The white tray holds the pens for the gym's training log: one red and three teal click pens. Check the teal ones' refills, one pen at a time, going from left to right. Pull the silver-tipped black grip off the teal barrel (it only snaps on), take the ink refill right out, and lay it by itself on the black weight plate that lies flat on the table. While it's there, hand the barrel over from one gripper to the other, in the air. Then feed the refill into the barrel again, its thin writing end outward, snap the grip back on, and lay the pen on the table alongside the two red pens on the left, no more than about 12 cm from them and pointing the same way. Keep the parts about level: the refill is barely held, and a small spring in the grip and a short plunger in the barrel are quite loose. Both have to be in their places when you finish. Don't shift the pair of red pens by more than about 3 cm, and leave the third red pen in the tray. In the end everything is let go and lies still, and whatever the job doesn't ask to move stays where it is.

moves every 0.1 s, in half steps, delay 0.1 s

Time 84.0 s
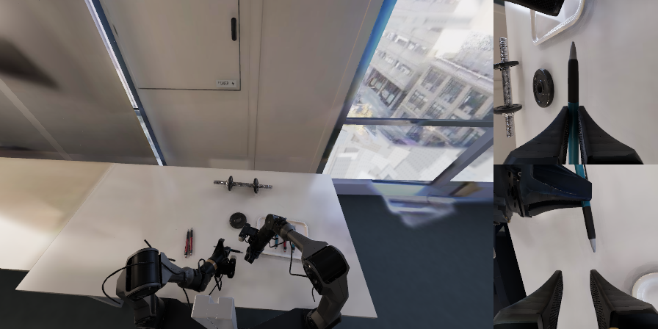C545 R504717326457588478537539585029 L478724338535563570491576436009

R507492516500516494500 L445504523484486501492
R509492519500518494500 L438502526484484501492
R509492523501522492500 L424500533480480499492
R507492522502518494500 L443502522484486501492
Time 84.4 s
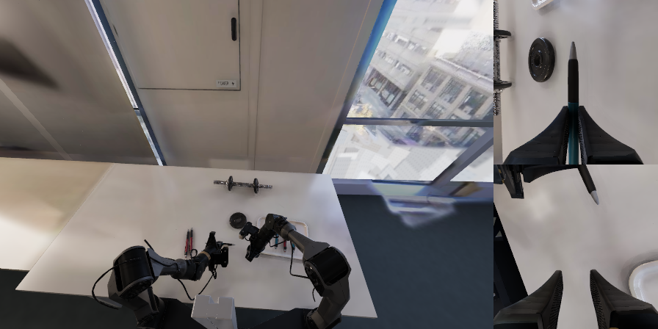C545 R506716327459589480545538581029 L468724344527569568500570429009

R507494524504518494500 L441506518484486501492
R507496524504518494500 L435506518484484499492
R510496527504522494500 L423504525482480497492
R506496524504518496500 L447504515486488499492
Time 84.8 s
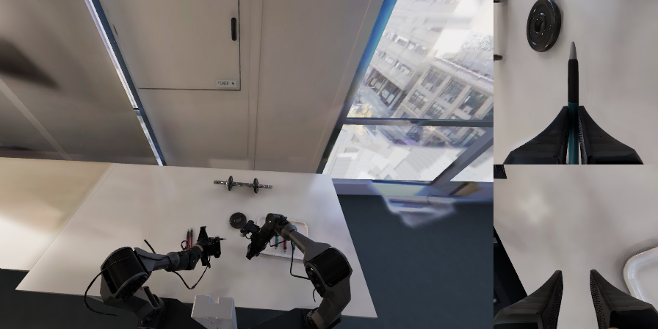C545 R507716328461591483552537577029 L459725347521574564508564424009

R508496526504520494500 L447506513486486497492
R510496527506522494500 L439506518486482495492
R512496529505522492500 L431506522484478495492
R516496531505526492500 L427506523482474493492
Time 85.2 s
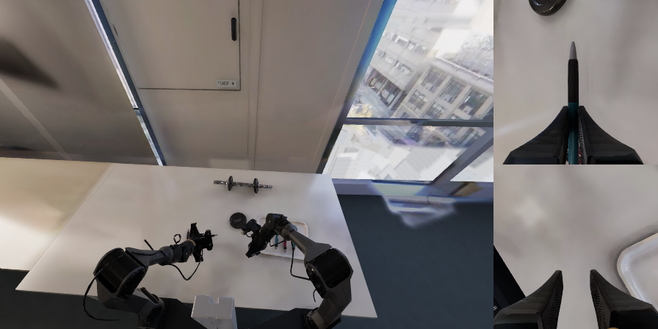C545 R509716330464592486561535572029 L448726350515579560519557420009

R520498533503530490500 L423506521477470491492
R514496529504524494500 L445506512482478495492
R518496531506526494500 L452506509482476495492
R522496533505528492500 L454506509478470493492
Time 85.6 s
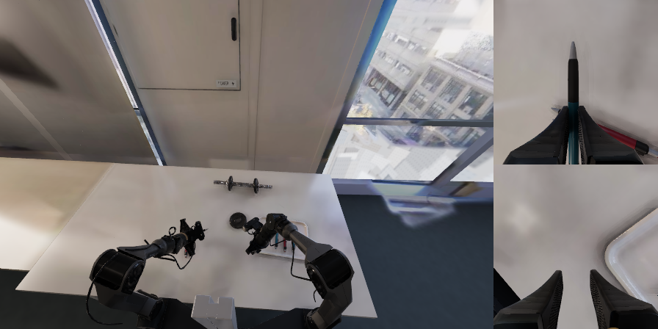C545 R511716333468594491572531563029 L437726354509584554535548420009

R528498536505532490500 L458502509475462490492
R532498536505536490500 L466500504475458490492
R532498536507536490500 L480500497475456488492
R534496534507536490500 L486500495477454489492
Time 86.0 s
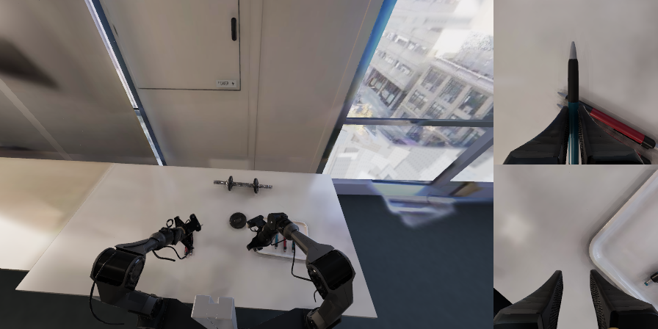C545 R516717337473596497583525550029 L432725356503589545557535426009

R536498532505536490500 L494500492477456489492
R540500530505536490500 L499498490479454489492
R542500529505536490500 L507498488481456489492
R542500527505536490500 L511498483483454489492
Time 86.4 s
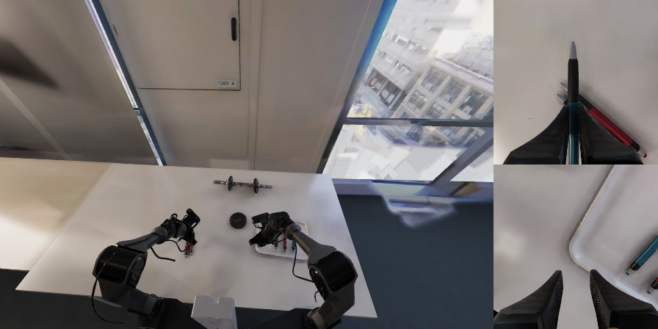C545 R521716340480598503592518535029 L432724356499593536577524441009

R544502525505536488500 L515498483483456489492
R544502523505536488500 L517498483485456489492
R544502523505536490500 L517496483487454489492
R544502523507536490500 L517498481487454489492
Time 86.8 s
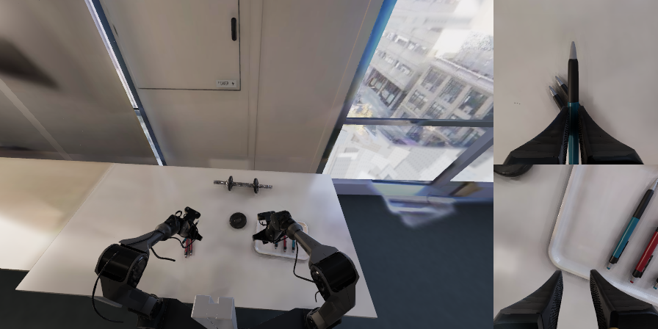C545 R528717343488599508598511518029 L435723354497596529592514463009

R544504523507536492500 L517498481489454491492
R543506521505536492500 L519496483489454491492
R541506521505536492500 L521498485491452491492
R539508520505536490500 L519500485491452491492
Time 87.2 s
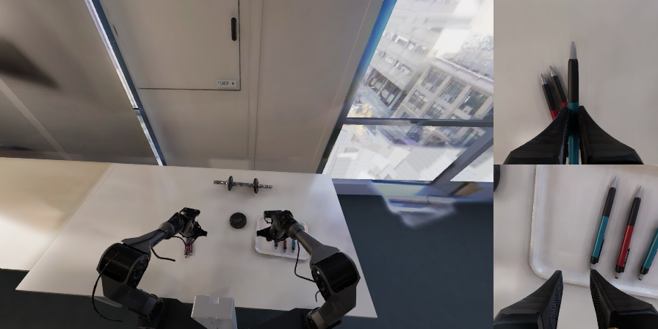C545 R534717346495599511600505500029 L439722353496597524599507489009

R535514518505534490500 L519506485491454491492
R531520516505530492500 L515510487494458492492
R523520513504522494500 L511510489494470494492
R514524507502514496500 L505512492496484498492
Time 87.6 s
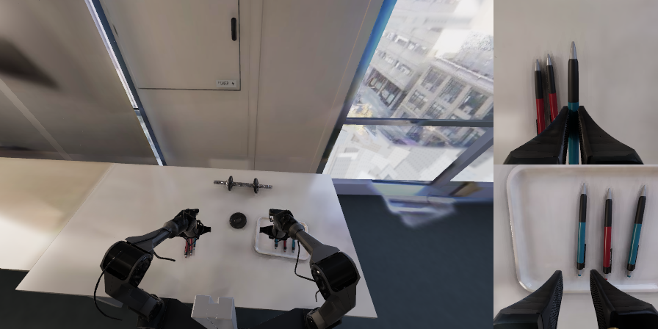C545 R538718347502599514599500485029 L442723352496598521599502512009

R508524505500508498500 L500516494496494500492
R506526506 L498518496
R504528506 L500520496
R504528504 L500522496
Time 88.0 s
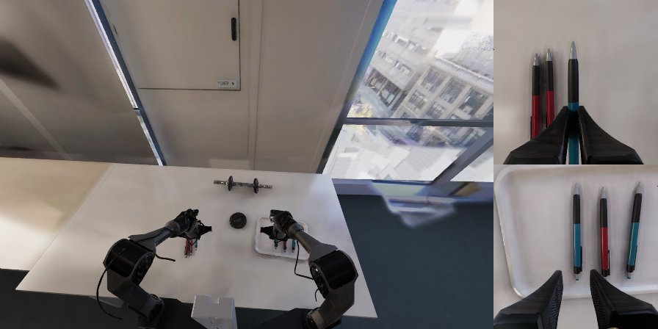C545 R539720348503599514598499482029 L442724351496598520599501517009

R504522504 L498518494
R504516504 L498512494
R504512504 L498508494
R504510504 L498506494
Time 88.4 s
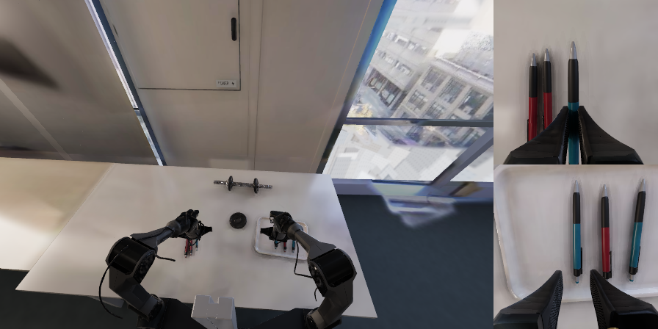C545 R539722348503599515598499482029 L442726352496598520598500518009

R504508504 L498506494
R502504502 L498506494
L498506494
L498504496
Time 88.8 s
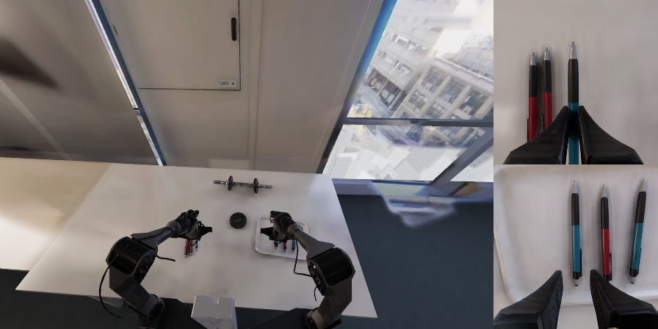C545 R540723348504599514598499481029 L442727351496598519598501517009

L498502498
hold
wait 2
R500522502 L496516502
R502542502 L494534506
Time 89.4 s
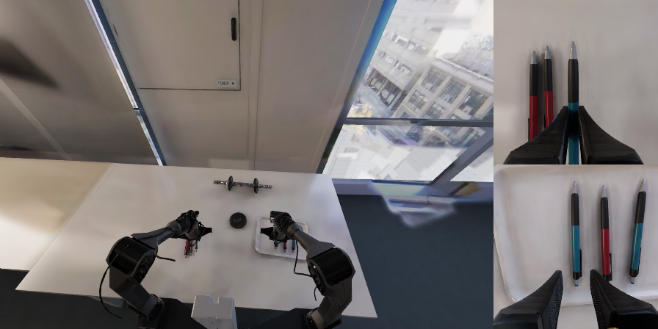C545 R540724348504599514598499481029 L442727351495598519599501517009

R502554502500502500500 L494544504
R500556502 L494544504
R498540502 L496532504
R498526502 L496522504
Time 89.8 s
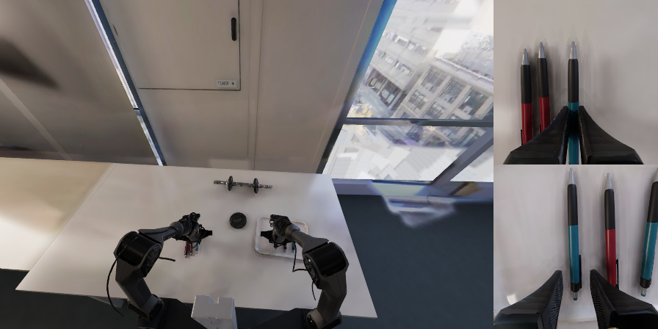C545 R540733348504599514598498480029 L442735351495598519599502515009

R498514502 L498512504
R496508502 L498508502
R496504500500500500483 L496504502
R498502500500500500483 L498502502
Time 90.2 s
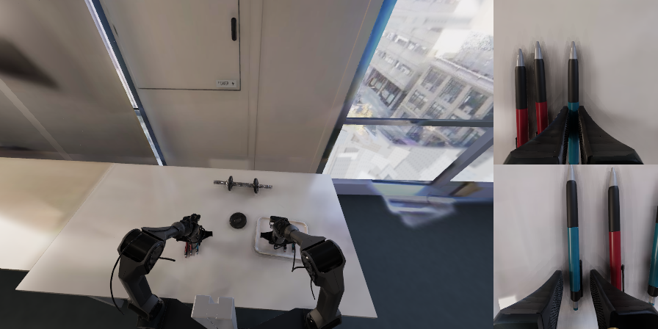C545 R540735348504599515598499479021 L442736351495598519599502515009

R498502498500500500491 L498504500
L498504500
L498502502
hold
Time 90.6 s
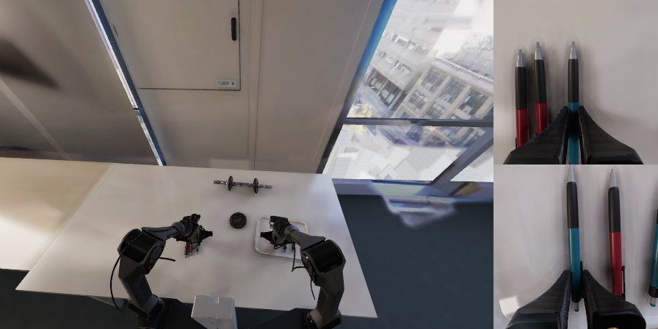C545 R540735349504599515598499479013 L442736352495598520599502515009

R498502498500500500488 L498502500500500500514
R498502498500500500488 L498502500500500500514
R500502498500500500492 L498502500500500500510
R500502498498500500492
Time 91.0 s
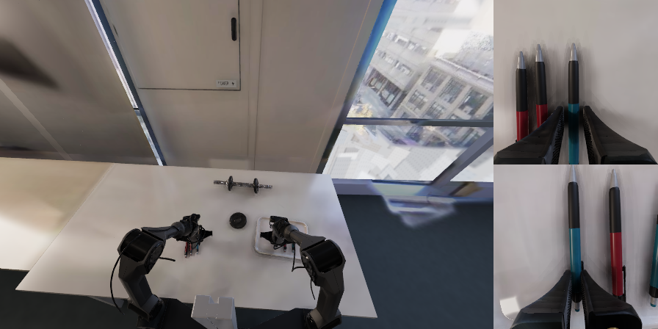C545 R540735349504599515598499479009 L441736352496598520599501516021

R500502498498500500492 L500502496
hold
R500494498 L498494496
R500486498 L500486498
R500470498 L498470498
R500454500 L498454498
R486446495505508514492 L524440496498510496509
R469444492512518527492 L552434497497522488509
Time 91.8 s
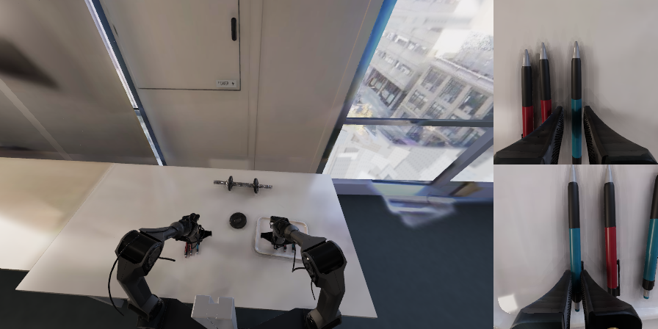C545 R540732347505599512598498479009 L441733351495598519599502514025

R457454487514522533492 L576436493497530484500
R455464483514524533492 L588440490497534482500
R461470486514520529492 L579448489497528484500
R457472487516520529492 L579450489497528484500
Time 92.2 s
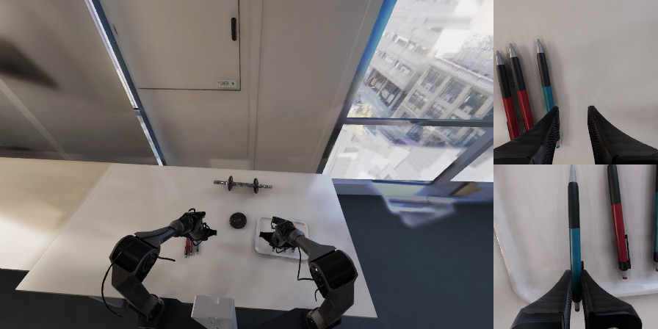C545 R534728342491598518593514467009 L452726349505599515600495498030

R455472487516520529492 L585450489497528482500
R453472487516520529492 L585448489497530482500
R453472487518520529492 L589448486497530482500
R453470485518520529492 L591448484497530482500
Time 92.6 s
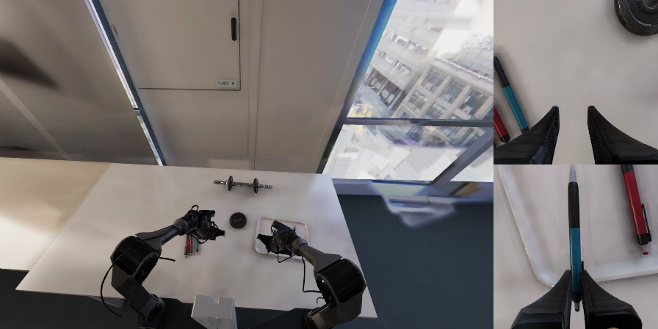C545 R529726339481595524588527460009 L463721348514598511598488486030

R453470487518520529492 L591452484495530482500
R453470487520520529492 L591454482495530482500
R453470487522520531492 L591456482493530482500
R455470487522518529492 L589456480493530482500
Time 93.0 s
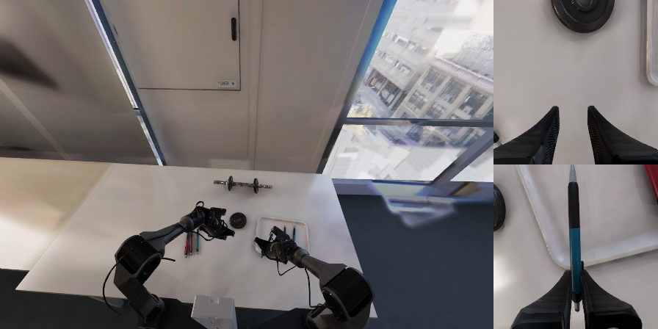C545 R522725334472590533579541455009 L476716346523597506593479471030

R455470487522518531492 L591456480493532480500
R453468489522518531492 L591456478493532480500
R457468491524516529492 L587458478495532480500
R455466489526516530492 L589456476493532480500
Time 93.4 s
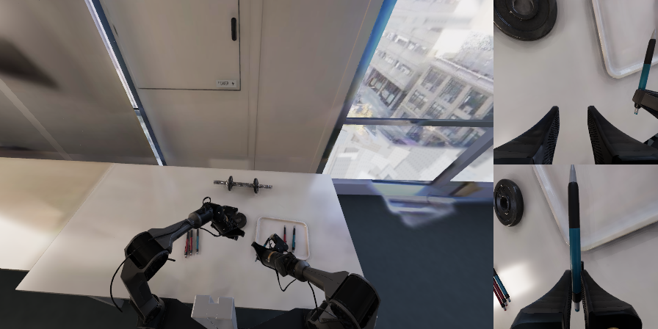C545 R515723329462581545566558452009 L492711344533594497584469456030

R459466491526518528492 L587458477493534480500
R466468494524516527492 L579460479493532482500
R470468496524514525492 L567466480495530482500
R472472496522514525492 L557472480495526484500
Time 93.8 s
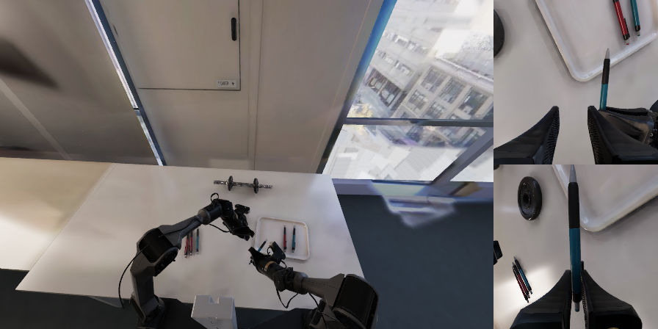C545 R509720326456570557555571455009 L503708342540591488574461445030

R476478498519514521492 L549474481495522484500
R480480501515512517492 L543474483495520486500
R484482503511510513492 L535474486497516488500
R488484503511508513492 L527480486499512492500
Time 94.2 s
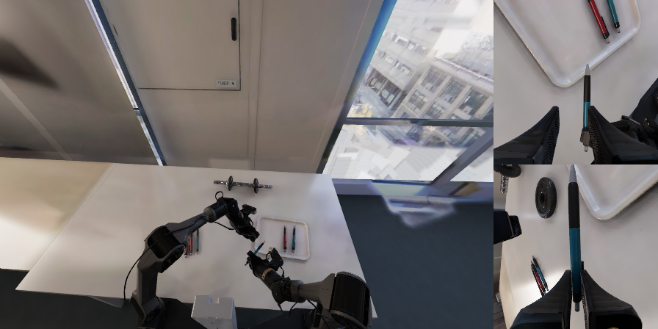C545 R506719324454562564547578458009 L509708341543589482567456440030

R488486501513510513492 L521486487500508494500
R488486499515510515492 L519490487500506494500
R486484501515510515492 L519492491500504494500
R488482501515512517492 L519494491502504494500
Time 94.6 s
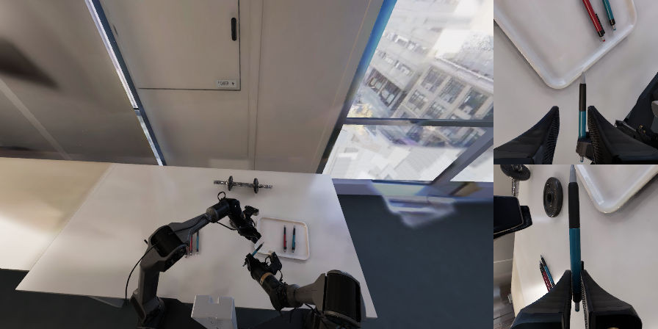C545 R504718323453554569540584462009 L511709340542588480565455439030

R492484502511508511492 L517490491502504494500
R496486506506506508492 L516486493502502494500
R498490506504504504492 L512484495500502494500
R498492506 L510484495500502494500
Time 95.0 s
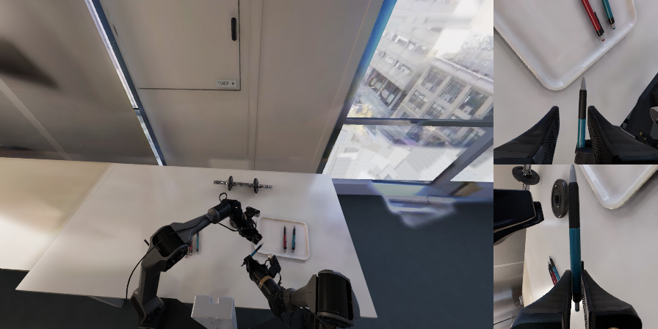C545 R503717323452550573535586464009 L512710339542588480565455439030

R498492506 L510484495500502494500
R498490506 L510482493502502494500
R498492506 L508482496
R498494504 L506486498
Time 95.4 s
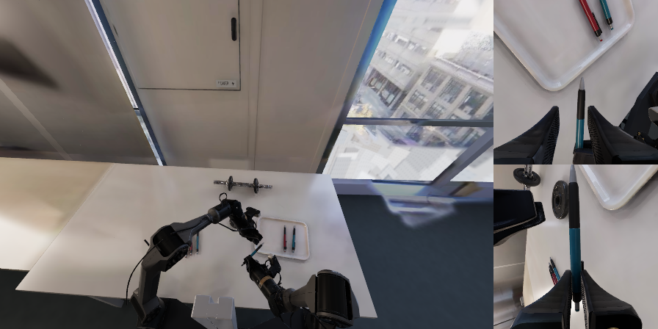C545 R503717323453549573535587464009 L512710339543588479564454439030

R496494502 L502488500
R496496502 L502490500
R498496502 L500494500
R496496500
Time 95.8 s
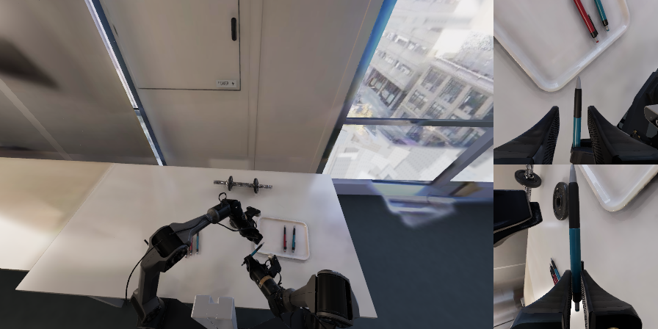C545 R503717323453549574534587464009 L513708339545587480563453438030

R496496500
R498496500
hold
hold
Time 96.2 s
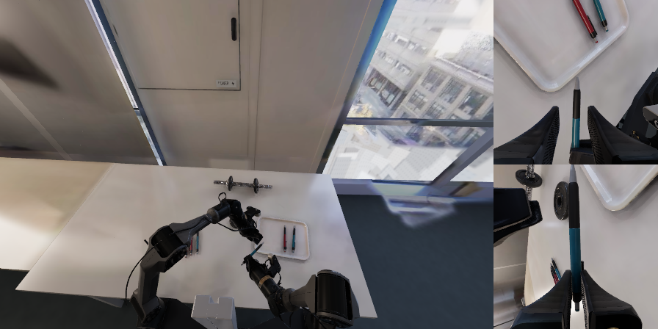C545 R503717324453548574534587465009 L513708339545587480563453438030

hold
L510516493500502500500
L521534485500504500500
L527546480500506500500
L527556482498506502500
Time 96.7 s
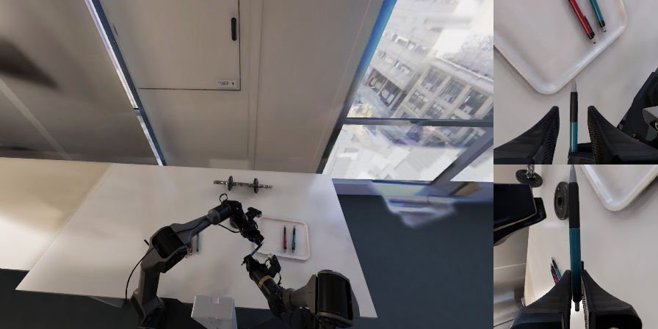C545 R503716324453548574534587465009 L515710337545587480561453436030

L517550489496504504500
L510538493
L506524498
L506518500
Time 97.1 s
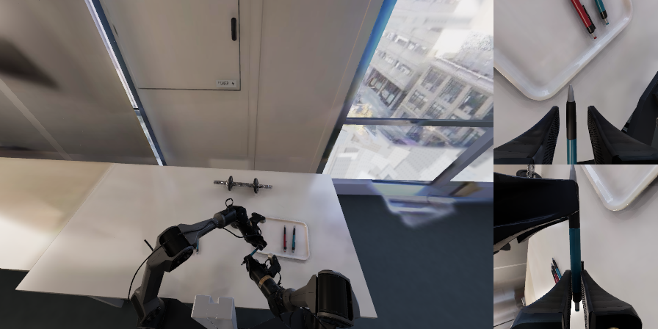C545 R503716324453548574534587465009 L517716335544587478561453436030

L504514500500500500482
L502512500500500500482
L500512500498500502491
L500512498
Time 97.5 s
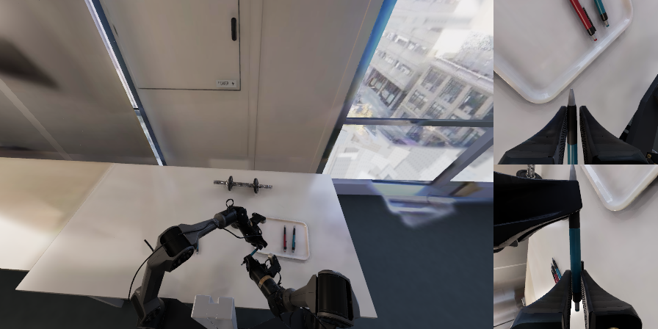C545 R503716324453548574534587465009 L518716335544587479560454435013

L500510498
L500508498
L500504500498500500487
L500500500500500500487
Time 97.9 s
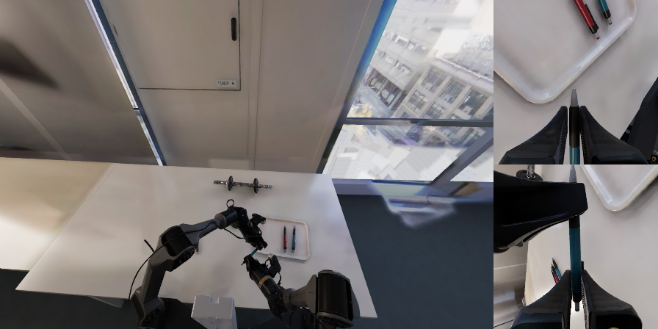C545 R503716324453548574534587465009 L518718335544587478561453436010

L500500500500500500491
L500500502500500500491
L500500502500500500491
R494502494500498502492 L504498506502498498491
R487502491498496502492 L506498508504498496491
R483502487 L509498511506496496491
R477502483498494502492 L513496513506496494491
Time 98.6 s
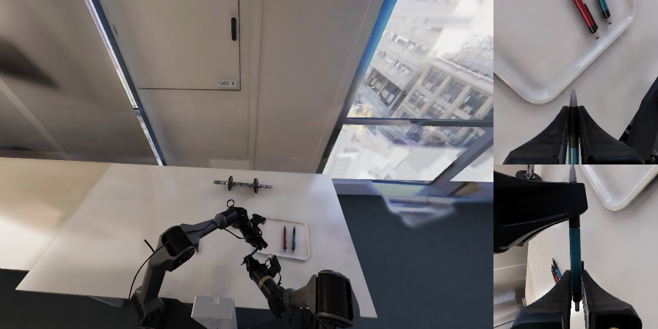C545 R503716323453548574533587464009 L518718335543587478561453436009

R479502485498494502492 L513496513506496494491
R479500489500494502492 L511494517506496494491
R479500489500492502492 L511494517508496494491
R479500489500492502492 L511494517508496494491
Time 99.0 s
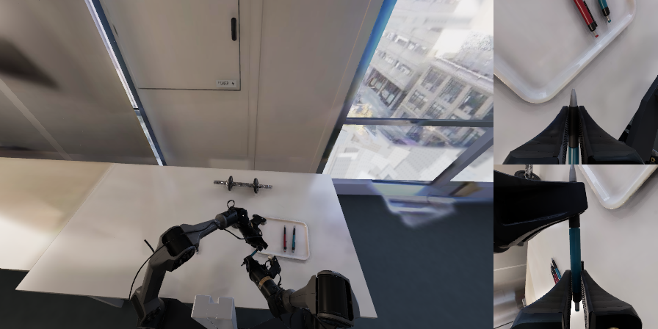C545 R503717323453549574533587463009 L518718334543587477561453436009

R479500489500492502492 L511492517508496494491
R479500489500492502492 L511492517508496494491
R481498491500494502492 L511492517508496494491
R483498491500494500492 L511492517506496494491
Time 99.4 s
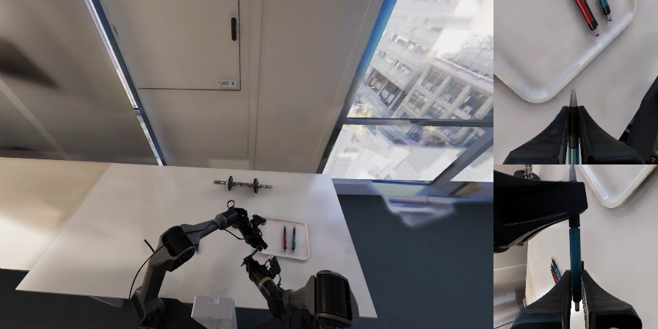C545 R502717323453549574533587463009 L518719334543587477560453436009

R481498487 L507492514504496496491
R479500483502498500492 L505492510
R479500483 L502492508502498498491
R492502493 L498494492
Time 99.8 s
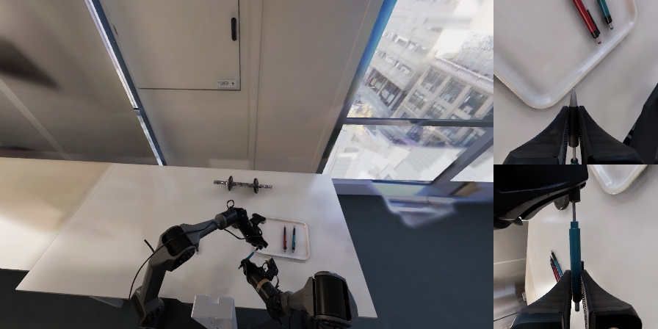C545 R496717318448548571534588466009 L520718338547587483562454436009

R510506501502512496492 L488498475492508506491
R518508505502516496492 L484502471491510509491
R523508511502516496492 L484502471491508509491
R525506516502514496492 L484502471491508509491
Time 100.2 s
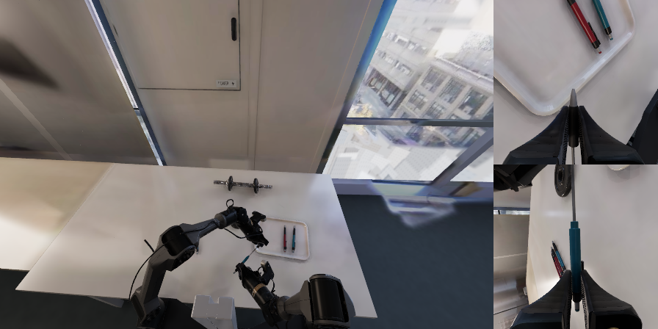C545 R494717316448547571534588467009 L520718339548586484562454436009

R527506520500514496492 L484504471491508509491
R527506520500512496492 L484504471491508509491
R529508520500512496492 L484504471491508509491
R529508520500512496492 L486504475493508508491
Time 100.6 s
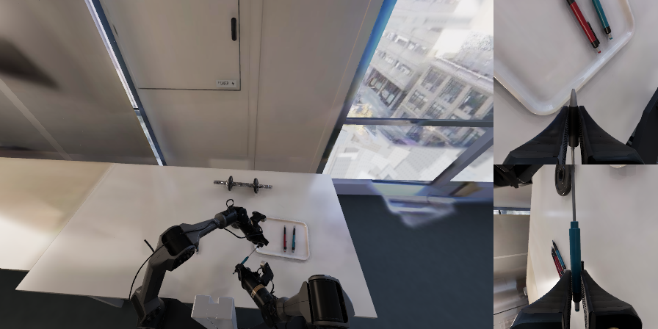C545 R494717316448547572534588467009 L520718338547587482561454436009

R525506516500512496492 L489502481494506506491
R521506511500508496492 L493500488
R514504507 L498500496
R508504503
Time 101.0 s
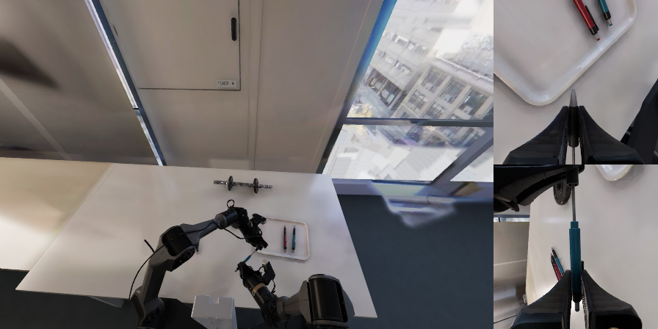C545 R497717318452548574534587465009 L518718335544587478561454435009

R506502502
hold
hold
hold
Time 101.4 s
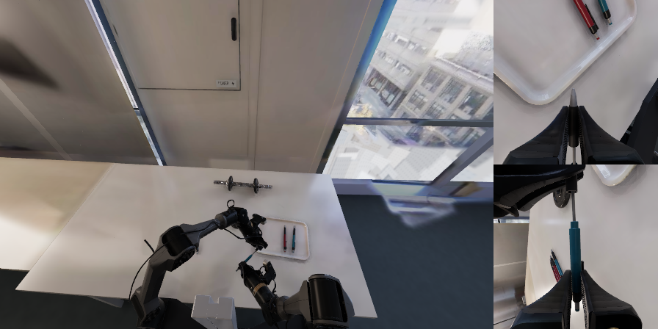C545 R497717318453548574534587465009 L518718335544587478561454435010

hold
R498500498
R496498498
R492498495
R487498489
R475498480
R464498472
R458496467
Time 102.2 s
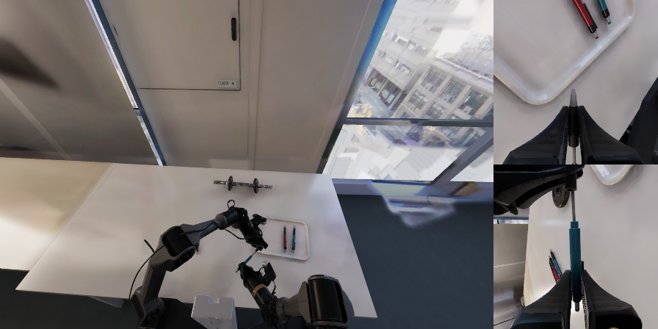C545 R496718316454548574534587465009 L519718335543587478560454435010

R456496463
R466496474 L509498511
R479496487 L517498519
R488496495 L534500534
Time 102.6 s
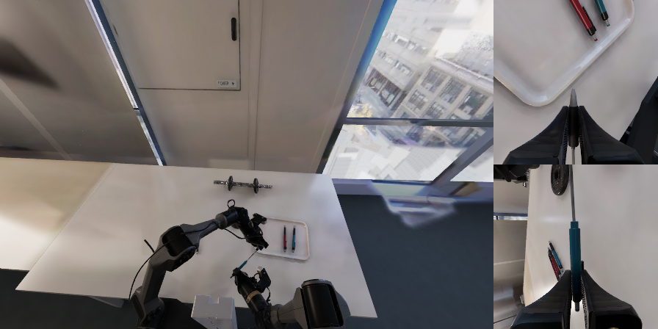C545 R492718312454548574535587465009 L520716336545587479560454434010

R488496495 L545506545
R488496493 L525514541502510506491
R488496493 L498520528509522511491
R490496495 L465530514513532515491
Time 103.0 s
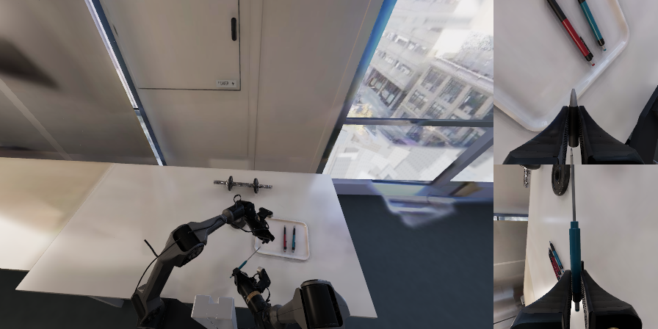C545 R491717312453548574534587465009 L526716343543588480558456431010

R494498498 L446534507517538517491
L434536502519540517491
L426538499519542517491
L422534495521542515491
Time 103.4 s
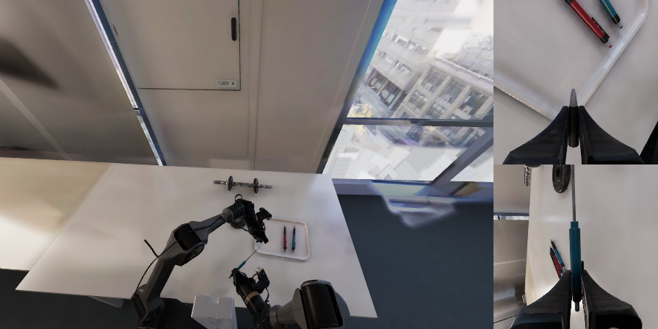C545 R490717312453548574534587465009 L517721344531593481545468416010

L422530497523542513491
L424528497525542508491
L426528501526542506491
L428530501526542504491
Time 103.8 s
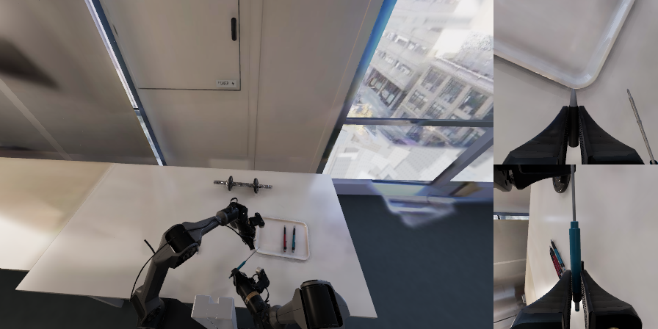C545 R490717312453548574534587465009 L504724342522597486525481405010

L432532500524540504491
L454524501518528503491
L462524502516526501491
L466524502516524501491
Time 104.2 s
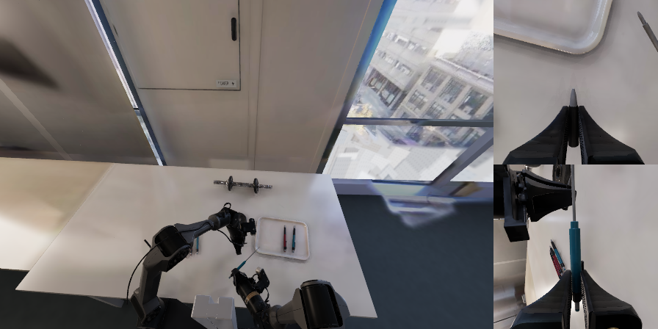C545 R490717312453548574534587465009 L495727342519598493507491401010

L470524500514522501491
L480528499508514501491
L488528501504508502491
L492528501
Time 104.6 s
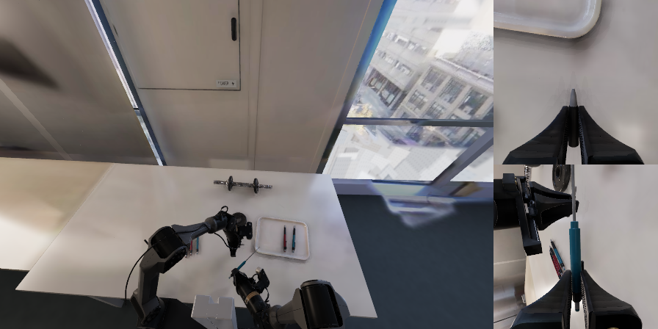C545 R490717311453548574534587465009 L492730342519598497498497400010

L494530498
L492534497
L492536495
L494530494
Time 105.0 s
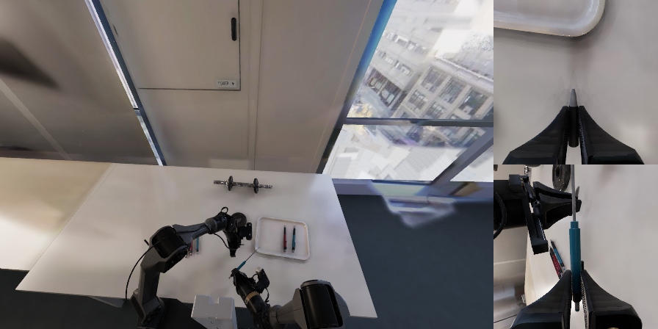C545 R490717311453548574534587465009 L492732343519598498497499400010

L494526494
L496524492
L496522492
L494522492
